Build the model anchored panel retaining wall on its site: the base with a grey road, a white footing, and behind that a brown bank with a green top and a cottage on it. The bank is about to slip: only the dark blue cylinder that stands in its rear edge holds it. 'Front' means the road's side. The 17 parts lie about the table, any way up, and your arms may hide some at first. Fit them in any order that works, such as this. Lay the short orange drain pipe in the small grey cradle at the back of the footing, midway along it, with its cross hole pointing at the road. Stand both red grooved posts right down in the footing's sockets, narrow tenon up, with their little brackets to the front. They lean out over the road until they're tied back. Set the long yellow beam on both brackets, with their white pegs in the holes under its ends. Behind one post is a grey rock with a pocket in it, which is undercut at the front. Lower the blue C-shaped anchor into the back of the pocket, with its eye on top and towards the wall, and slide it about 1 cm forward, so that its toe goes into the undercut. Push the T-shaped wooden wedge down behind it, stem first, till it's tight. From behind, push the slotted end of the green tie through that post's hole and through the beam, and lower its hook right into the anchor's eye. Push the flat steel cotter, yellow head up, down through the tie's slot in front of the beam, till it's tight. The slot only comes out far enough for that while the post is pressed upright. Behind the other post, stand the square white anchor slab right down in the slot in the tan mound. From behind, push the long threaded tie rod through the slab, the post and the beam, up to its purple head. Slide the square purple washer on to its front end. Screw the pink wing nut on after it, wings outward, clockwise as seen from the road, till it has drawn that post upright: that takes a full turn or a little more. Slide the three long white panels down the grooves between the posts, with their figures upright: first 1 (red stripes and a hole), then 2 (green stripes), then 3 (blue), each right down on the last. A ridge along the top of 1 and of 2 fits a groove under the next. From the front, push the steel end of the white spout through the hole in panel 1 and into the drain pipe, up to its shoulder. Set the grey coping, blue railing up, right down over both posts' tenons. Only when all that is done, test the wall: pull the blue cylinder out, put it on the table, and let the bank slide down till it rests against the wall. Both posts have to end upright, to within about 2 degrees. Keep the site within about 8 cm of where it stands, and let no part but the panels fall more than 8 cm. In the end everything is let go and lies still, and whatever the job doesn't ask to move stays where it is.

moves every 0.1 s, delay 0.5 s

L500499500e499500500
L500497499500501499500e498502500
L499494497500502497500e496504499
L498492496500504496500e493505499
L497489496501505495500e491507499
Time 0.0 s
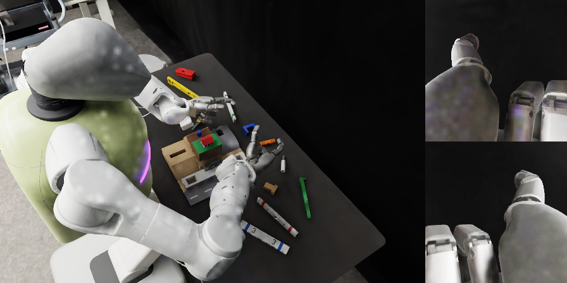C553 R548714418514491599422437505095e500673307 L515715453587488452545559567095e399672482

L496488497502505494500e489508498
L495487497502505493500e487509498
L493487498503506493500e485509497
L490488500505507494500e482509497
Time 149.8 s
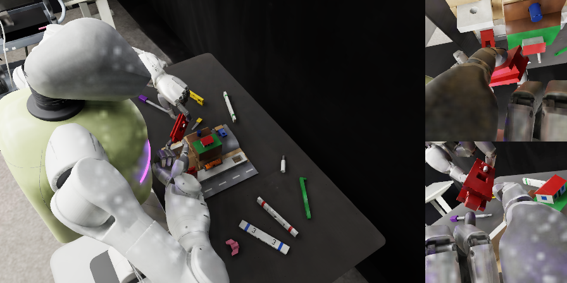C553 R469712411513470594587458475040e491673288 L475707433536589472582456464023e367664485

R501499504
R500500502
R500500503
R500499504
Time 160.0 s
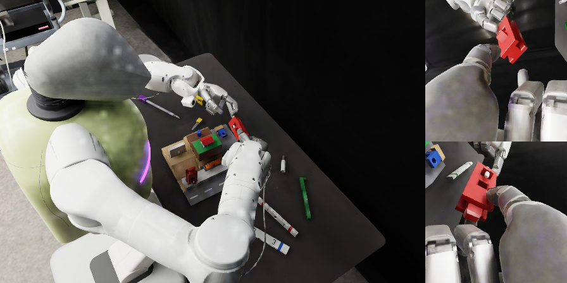C553 R527701409460537584434425501024e502644293 L515705438527503404583550525039e398684475

Le502500499
hold
hold
hold
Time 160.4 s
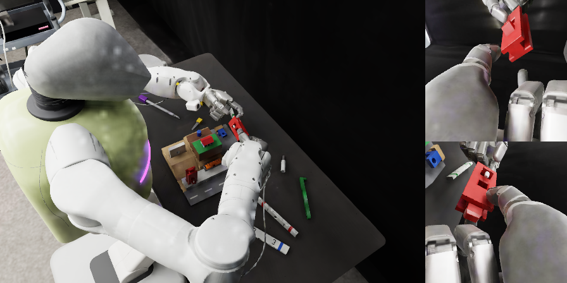C553 R527701409460537584434425501024e502644293 L519705436528486405578562513039e403686472

hold
L501499497
L502499494
L502499493
L502499494
L502499494499501500500
L501499496
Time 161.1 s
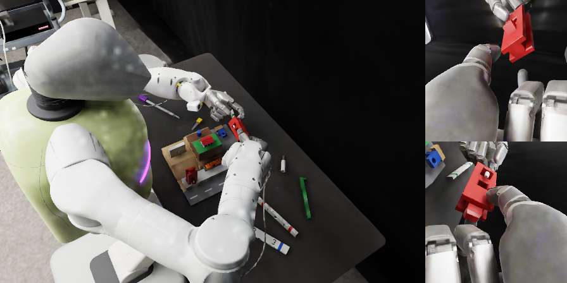C553 R527701409460537584434425501024e502644293 L520705435528484405577563512039e404686471

L501499496
L501499496
L502499496
L502500496
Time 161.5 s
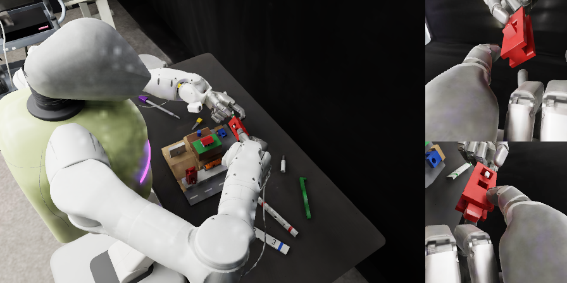C553 R527701409460537584434425501024e502644293 L521704432528484405577563512039e405687471

L501500496
L501499497
L501500498
L501500497500500500493
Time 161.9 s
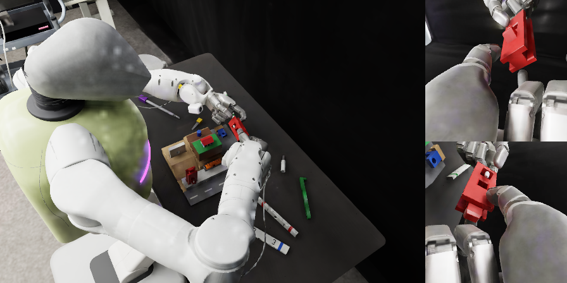C553 R527701409460537584434425501024e502644293 L521704431527483405577563511039e405687470

L501499496500500500493
L501499496
L501500498
L501500498
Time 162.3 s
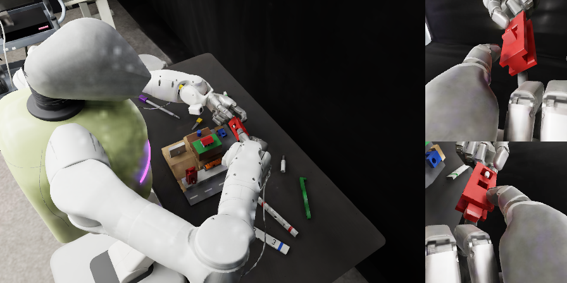C553 R527701409460537584434425501024e502644293 L522704429527483405577563510039e406687470

L501500497
L501500496
L501500498500500500467
L500500499500500500467
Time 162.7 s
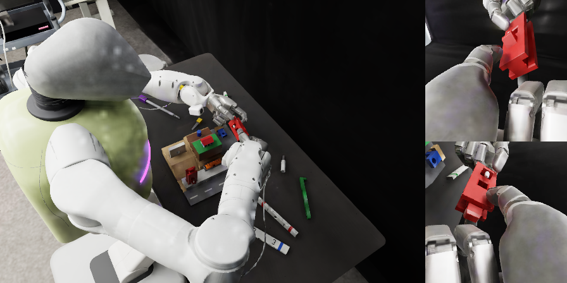C553 R527701409460537584434425501024e502644293 L522703428527483405577563510034e406687469

L500500500500500500481
L500500500500500500481
L500500500500500500481
hold
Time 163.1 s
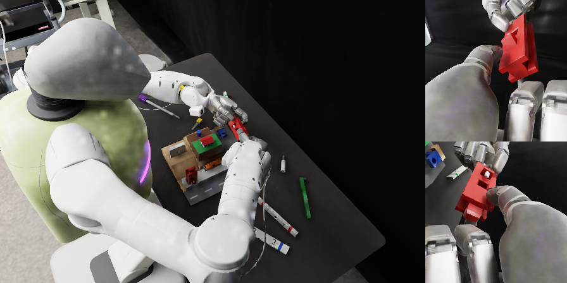C553 R527701409460537584434425501024e502644293 L523703427527483405577563510028e406688469

hold
hold
hold
R500500500500500500514
R500500500500500500508
R500500500500500500508
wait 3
R499500499500500500514
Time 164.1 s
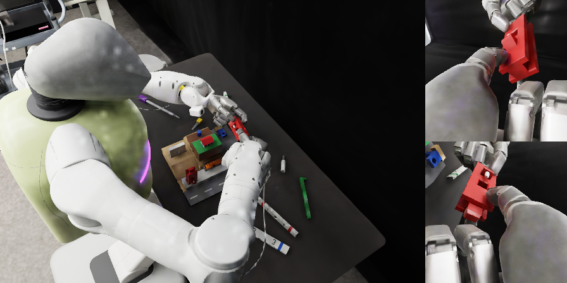C553 R527701409460537584434425501026e502644293 L523703427527483405577563510022e407688469

R498501498500500500514
R502499493500500500508
R505496489
R506495488
R505496489
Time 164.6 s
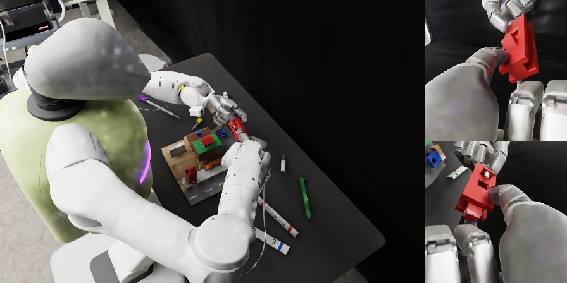C553 R527701409460537584434425501031e501644293 L523703427527483405577563510022e407688469

R505497490e497492496
R504498491e498491497
R504496493
R502498496
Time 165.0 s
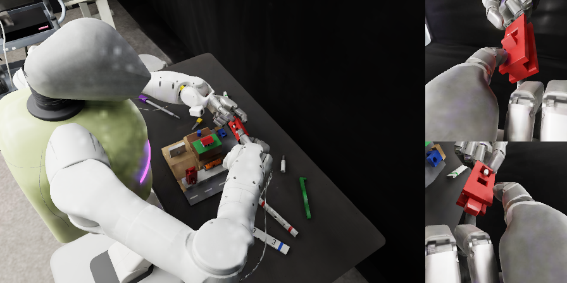C553 R528699406460537584434425501040e500643291 L523703427527483405577563510022e407688469

R503485493
R505471489
R504480493
R501496498
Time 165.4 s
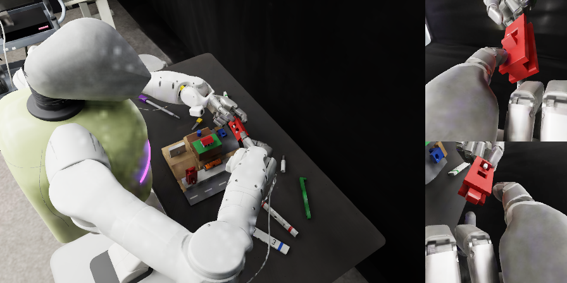C553 R530698402460537584434425501040e499641288 L523703427527483405577563510022e407688469

hold
hold
L499502500502499500490e498500501
L498505501508497500490e494499504
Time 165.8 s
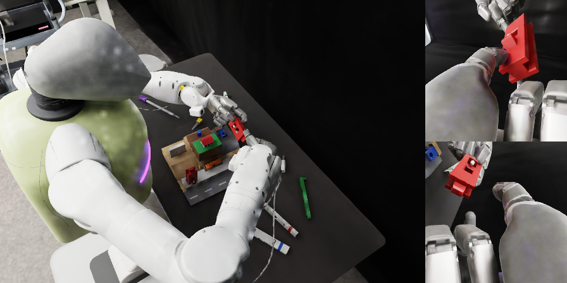C553 R531691399460537584434425501040e497639285 L523703427527483405577563510022e406688469

L497508503514495499490e489498507
L496509507519492497490e485496509
L494506510523490495490e481495511
L492500512525489493490e478494511
L491493514524488490490e478493511
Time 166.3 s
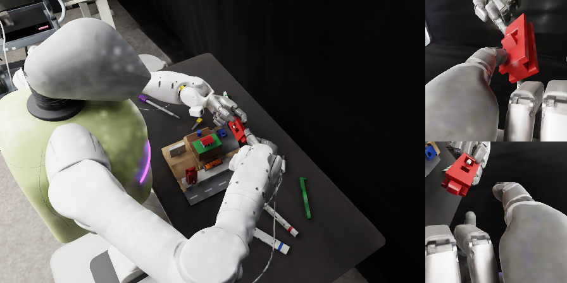C553 R532690399460537584434425501040e497639285 L522704427528486405577563513022e405687470

L491486514522488488490e478492510
L490481511519490487490e480492509
L490478508516492488490e483492508
L491480505512493490490e487494506
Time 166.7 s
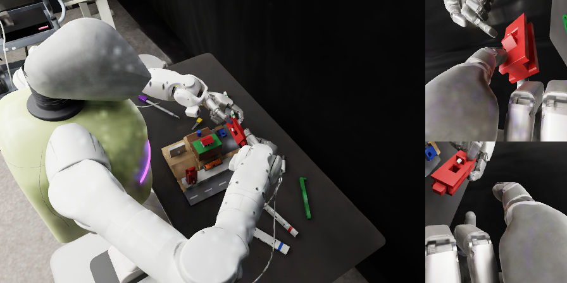C553 R532690399460537584434425501040e497639285 L520706430540512409577550540022e399686473

L494487503506496493490e492496503
L497496501502499498490e496499501
hold
hold
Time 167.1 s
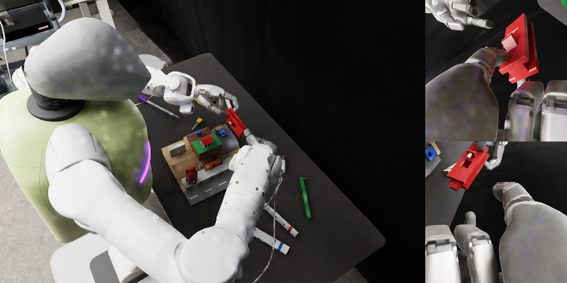C553 R532690399460537584434425501040e497639285 L517699435557530424575519564022e391683477

hold
hold
R500491500505498497500
R500482500510496494500
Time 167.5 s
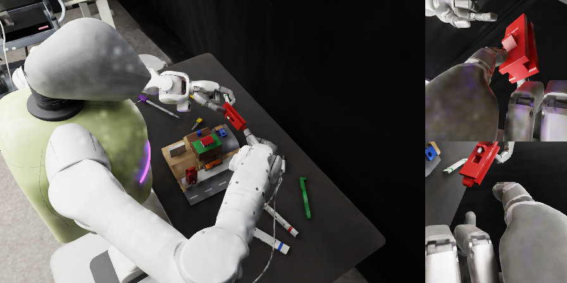C553 R532690399460537584434425501040e497639285 L514695436563531429573508568022e387681479

R501479500512496493500
R501480500512497493500
R500489500507498496500
R500497500
hold
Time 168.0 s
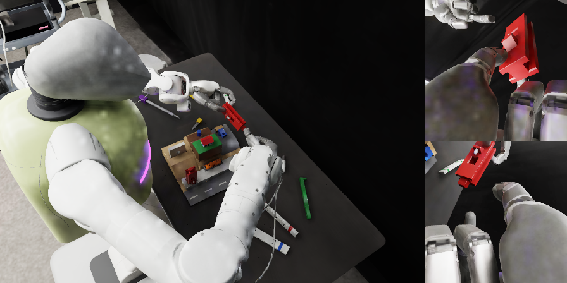C553 R531688399459534585432427496040e496639284 L514695436563531429573508568022e387681479

hold
hold
R501500502e501501501
R504503507503499497500e504505505
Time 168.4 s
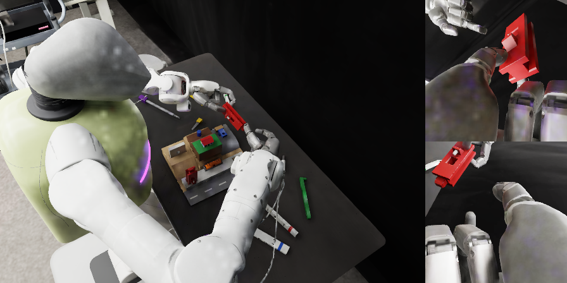C553 R531682399458526587427434484040e495640282 L514695436563532429573508568022e387681479

R505508513505497494500e508510511
R505513519507496492500e511516516
R503516523510495492500e511523519
R499520524512494492500e510530521
R495523524513494492500e507535521
R491526521513495494500e503539520
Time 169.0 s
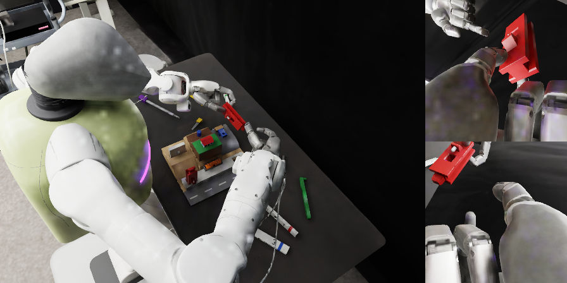C553 R533683401458525587425437481040e496642283 L514695436563532429573508568022e387681479

R489527516513496495500e498539518
R488527512512497496500e495537515
R488524508510497498500e493533512
R489519504508498499500e492525508
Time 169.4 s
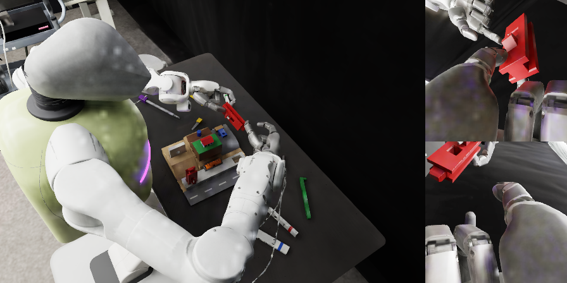C553 R534690411454517587419451467040e500652291 L514695436563532429573508568022e387681479

R493511501505500500500e495515504
R498504500e498505501
hold
hold
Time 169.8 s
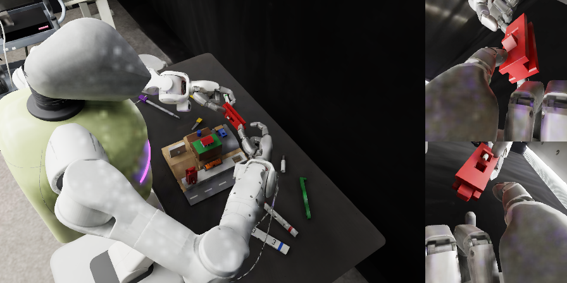C553 R530701417450504586418465454040e499667298 L514695436563532429573508568022e387681479

hold
hold
R498500504
R496500506
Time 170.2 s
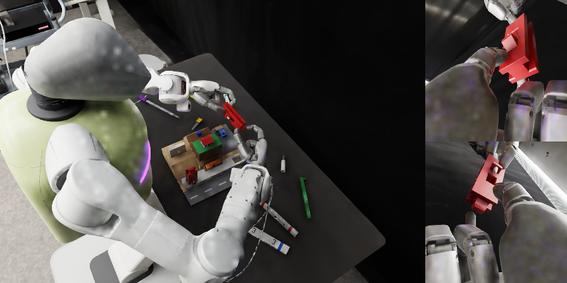C553 R527705417449499586419468452040e497673300 L514695436563532429573508568022e387681479

R496500506
R497500506
R496500506
R497500504
R498500503
R498501503
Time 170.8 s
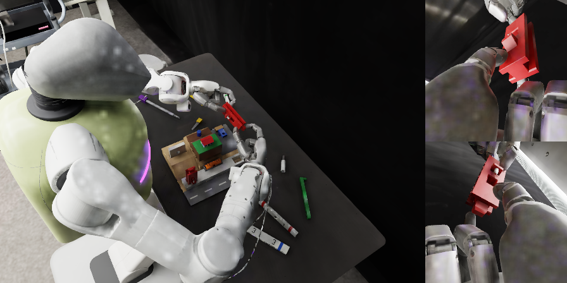C553 R526705419449499586419468452040e497674300 L514695436563532429573508568022e387681479

R497501504
R497500504
R498500503
R498500503e497506501
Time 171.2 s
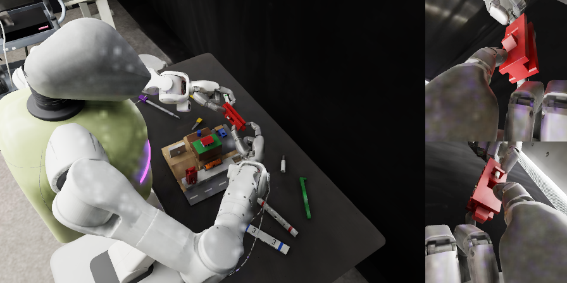C553 R525705421449499586419468452040e497674302 L514695436563532429573508568022e387681479

R499500502e497506501
R498501502500499500493
R497501503500499500493
R497500504
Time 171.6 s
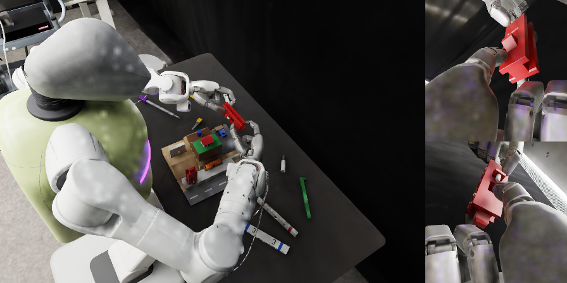C553 R524705422449499586419468452040e497675302 L514695436563532429573508568022e387681479

R498500502
R499500502
R498500503
R498500504
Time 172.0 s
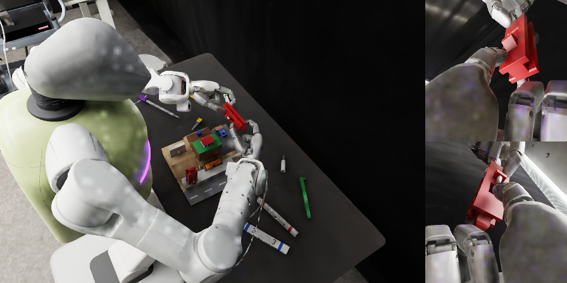C553 R524705423449499586419468451038e497676303 L514695436563532429573508568022e387681479

R499501502500500500464
R500501500500500500464
R500500500500500500478
R500500500500500500478
